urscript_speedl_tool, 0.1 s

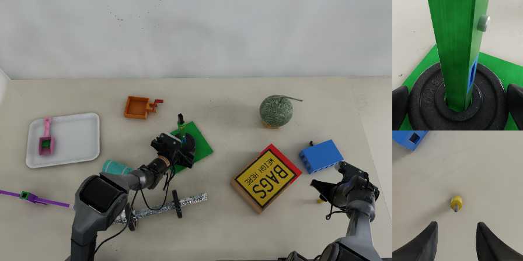R 421 944 215, 8 99 14, 86 0 -51, 36. L -50 1008 424, 43 55 72, 86 1 -52, 94. Camera 1046, 0 90 43, 100 0 0

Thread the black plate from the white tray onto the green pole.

speedl(in_tool([0.000, 0.000, 0.000, 0.00, 0.00, 0.00]), a=5) # right
rq_move(167) # right
speedl(in_tool([0.000, 0.000, 0.000, 0.00, 0.00, 0.00]), a=5) # left
rq_move(126) # left
